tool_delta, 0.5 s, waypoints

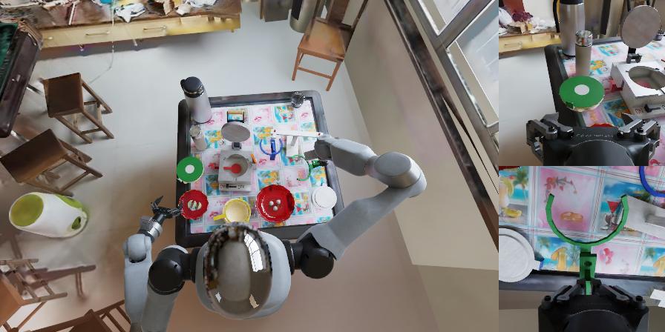R 374 1208 466, 19 97 17, -21 -13 97, 9. L -372 1145 252, 19 58 79, 97 -2 -22, 102. Camera 1361, 0 94 34, 100 0 0

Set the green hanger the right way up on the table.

R512501518503455474491
